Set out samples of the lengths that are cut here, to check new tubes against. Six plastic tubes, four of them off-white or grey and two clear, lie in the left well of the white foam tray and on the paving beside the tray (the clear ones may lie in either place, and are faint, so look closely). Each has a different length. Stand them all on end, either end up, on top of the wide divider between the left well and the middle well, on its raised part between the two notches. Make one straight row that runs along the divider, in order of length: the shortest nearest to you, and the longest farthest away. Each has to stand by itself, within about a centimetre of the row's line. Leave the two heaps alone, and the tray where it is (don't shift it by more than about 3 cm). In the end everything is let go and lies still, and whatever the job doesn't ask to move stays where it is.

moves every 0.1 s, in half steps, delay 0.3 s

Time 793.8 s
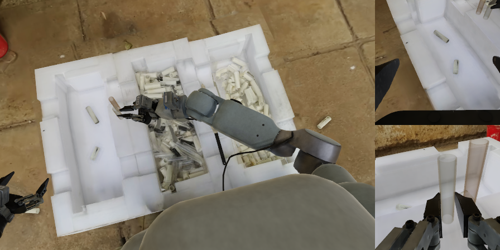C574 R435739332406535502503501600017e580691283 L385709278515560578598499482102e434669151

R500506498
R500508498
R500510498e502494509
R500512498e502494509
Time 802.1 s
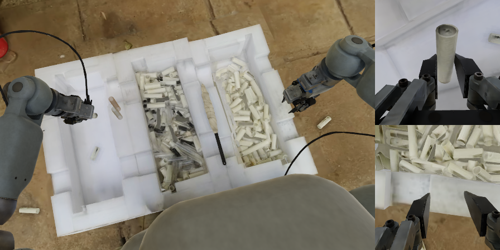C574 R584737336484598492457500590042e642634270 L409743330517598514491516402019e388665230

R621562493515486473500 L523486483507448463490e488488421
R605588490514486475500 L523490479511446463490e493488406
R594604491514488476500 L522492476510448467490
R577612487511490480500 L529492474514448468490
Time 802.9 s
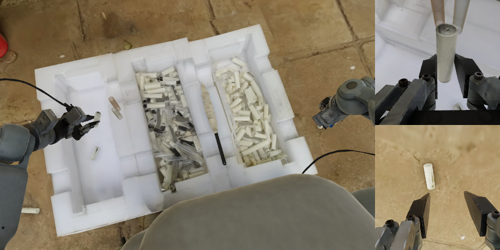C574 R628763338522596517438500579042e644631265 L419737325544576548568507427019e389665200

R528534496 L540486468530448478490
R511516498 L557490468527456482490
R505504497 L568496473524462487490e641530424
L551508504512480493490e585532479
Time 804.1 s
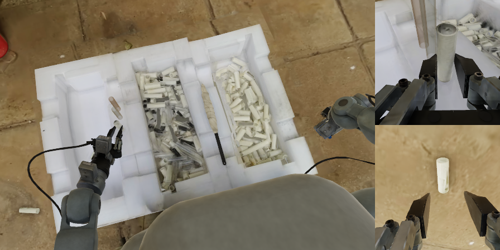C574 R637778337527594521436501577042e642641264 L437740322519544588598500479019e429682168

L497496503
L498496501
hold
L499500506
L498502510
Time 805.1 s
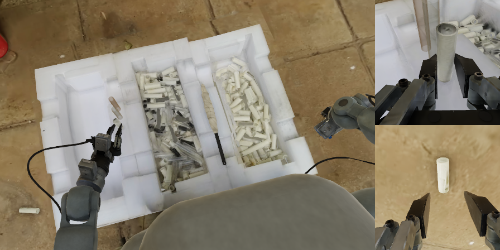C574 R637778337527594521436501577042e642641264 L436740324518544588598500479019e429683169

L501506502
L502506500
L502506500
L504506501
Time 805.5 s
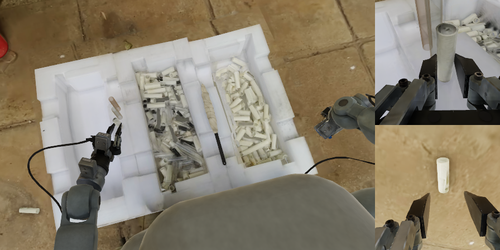C574 R637778337527594521436501577042e642641264 L436741324518544588598500480019e429684170

L504506501
L500500500
hold
hold
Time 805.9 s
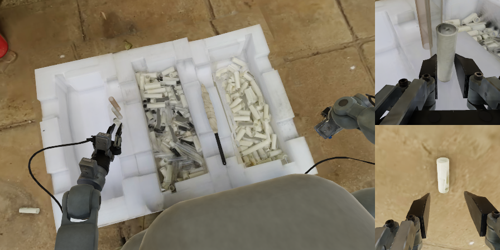C574 R637778337527594521436501577042e642641264 L436742325518544588598501480019e429684171

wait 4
L502502500500500500514
L502502500500500500509
L500500500500500500507
hold
hold
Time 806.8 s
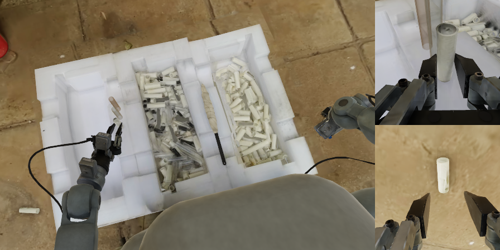C574 R637778337527594521436501577042e642641264 L436742325518544588598500480023e429684171

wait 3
L499496496
L498494491
L496484474
L493478461
L471470438493508503500
L451468421485516505500
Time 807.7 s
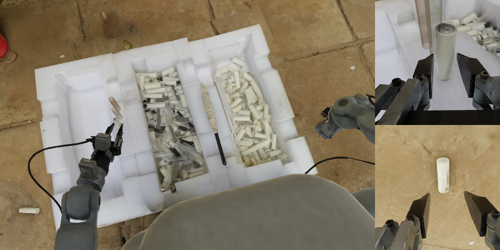C574 R637778337527594521436501577042e642641264 L436741323518544588598500480027e428683169

L406480429477526511500
L384496442473534512500
L361506461469536517500
L364512468467538519500
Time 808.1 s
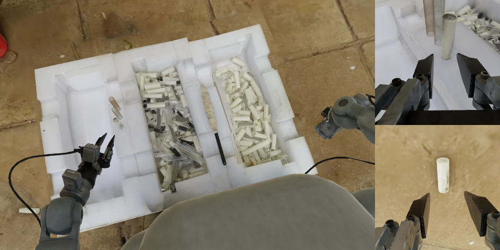C574 R637778337527594521436501577042e642641264 L429736311526551582596499471027e420672163

L368508475468538523500e389426587
L371508474467540525500e404424593
L385510463469540526500
L383508454472540531500
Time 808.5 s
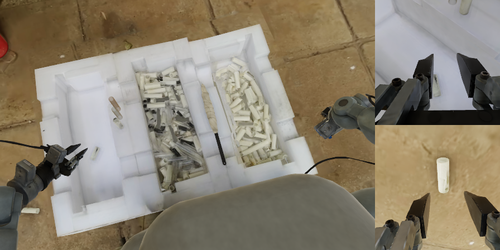C574 R637778337527594521436501577042e642641264 L406737302539570559584500445027e395655173

L394510434474542531500
L400510425476540531500
L407516415478538532500
L417518409483538531500
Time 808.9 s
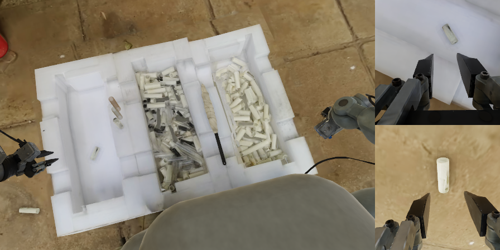C574 R637778337527594521436501577042e642641264 L383739293537588531563501422027e380640188

L423536400484538531500
L430552395484538533500e505482481
L447578401487538530500
L460592417493536529500
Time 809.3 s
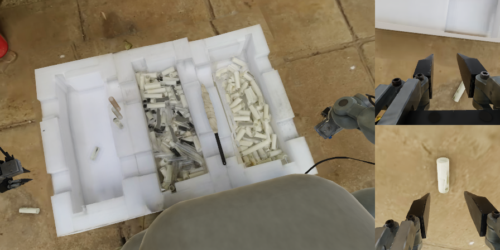C574 R637778337527594521436501577042e642641264 L364742276520597510538501408027e376627193

L463606430493534529500
L470616442494530525500
L469600464500524518500
L478584480501514513500
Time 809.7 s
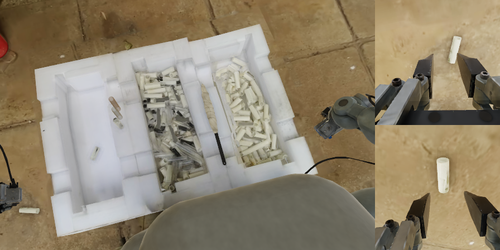C574 R637778337527594521436501577042e642641264 L351757258497600500512501401027e377626191

L476550490502508509500
L488534497501504504500
L490514498
L500504502
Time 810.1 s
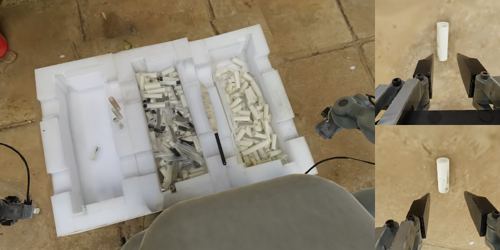C574 R637778337527594521436501577042e642641264 L345776251484599500496499400027e380639188

hold
hold
L494514501500500500517
L489530502500500500517
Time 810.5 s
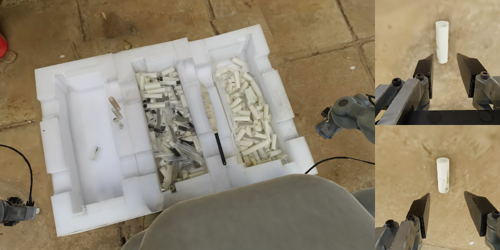C574 R637778337527594521436501577042e642641264 L344779250482598500495499400027e381643188

L488552499500498498512
L484564500
L484558500
L485548501
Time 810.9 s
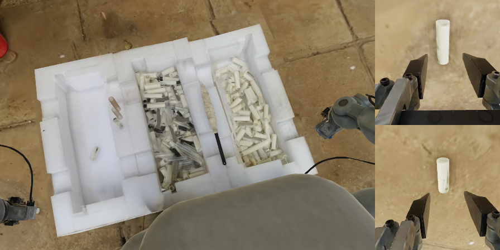C574 R637778337527594521436501577042e642641264 L343783250483598500494499400042e383648189

L489534502
L493526503
L496516501
L498510501
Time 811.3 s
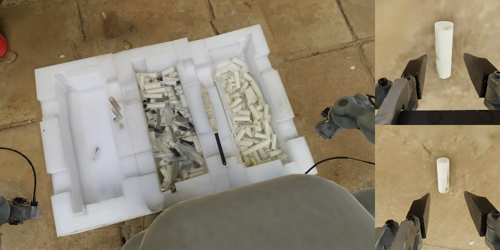C574 R637778337527594521436501577042e642641264 L340794250483599500495499400043e387658192

L500506502
L501504502
hold
hold
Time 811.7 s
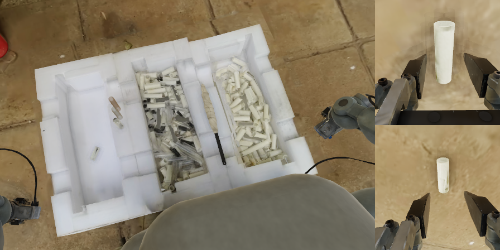C574 R637778337527594521436501577042e642641264 L339796250483599500495499400043e388661193

hold
L501500502502500500460
L501500502502500500460
L500500498500500500468
L499500498500498500483
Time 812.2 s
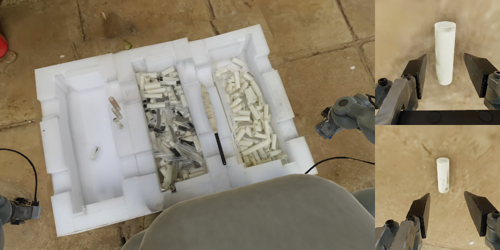C574 R637778337527594521436501577042e642641264 L339797251483599500495500400038e388661193

L498500500500498500482
L498500500500500500482
hold
hold
L502494500
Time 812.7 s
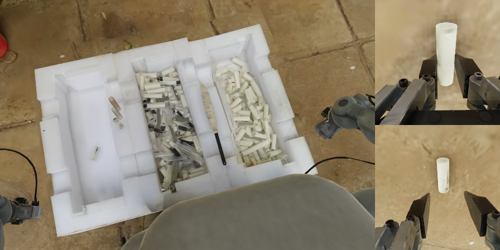C574 R637778337527594521436501577042e642641264 L339797251483599501495500400019e388661193

L502490500
L504470499
L509452498
L515414506500492492490
L526386512498486481490
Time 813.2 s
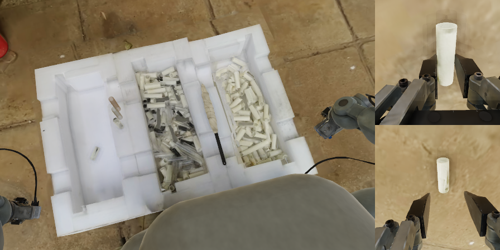C574 R637778337527594521436501577042e642641264 L340795251483599501496500400019e387659192

L517368531502482476490
L519370541503480470490
L520376548503476468490
L516380553505474468490
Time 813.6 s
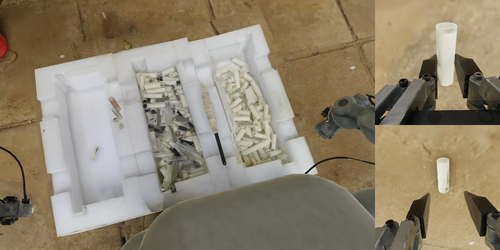C574 R637778337527594521436501577042e642641264 L343777252493600499505500400019e382646189

L527396562508472467490
L537408568510472465490e498504510
L559434580514470464490
L573454583516468465490
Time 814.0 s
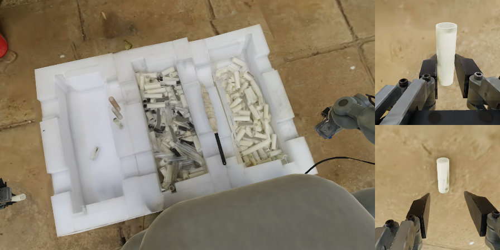C574 R637778337527594521436501577042e642641264 L350753262517598503523499403019e378635191

L589476578519468463490
L592484573521468464490
L596492557521468464490e515516473
L596496545522470466490e519516461
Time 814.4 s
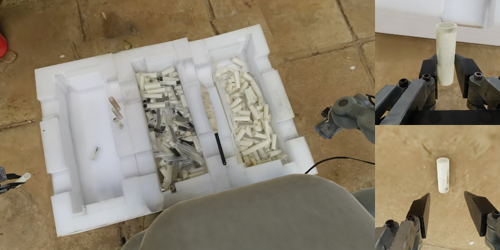C574 R637778337527594521436501577042e642641264 L363740277540590519544500410019e379639192

L598500531521472470490
L606498529526470469490
L611494524528470469490
L617492519529470472490
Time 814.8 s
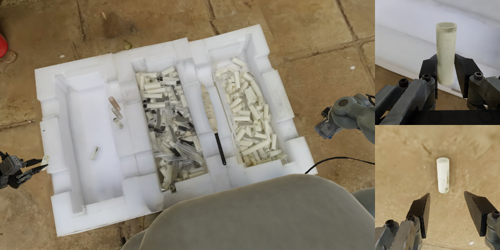C574 R637778337527594521436501577042e642641264 L382738290553573544563501423019e383645185

L625490521533470475490
L630488522535470475490e617576429
L632488531532472479490e624578445
L633488539531474481490
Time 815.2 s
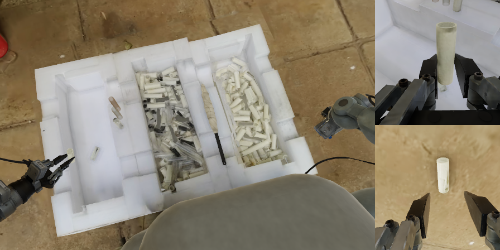C574 R637778337527594521436501577042e642641264 L403737296552550569579501439019e397657171

L617496560528480484490
L600510575524482487490
L555514572514490495490
L526524555505496497490
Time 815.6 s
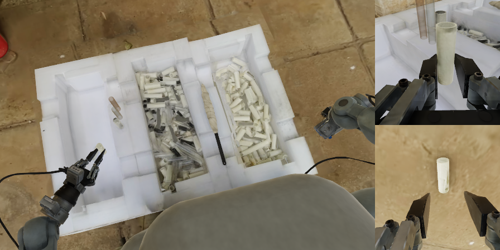C574 R637778337527594521436501577042e642641264 L428736303542526587590501456019e419671162

L500518537
L503512521
L500506508
L499500506
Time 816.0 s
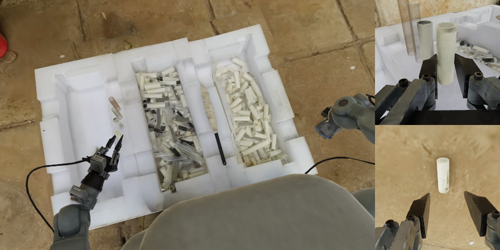C574 R637778337527594521436501577042e642641264 L438740315537517591593500462019e429682168

hold
hold
hold
L501502506
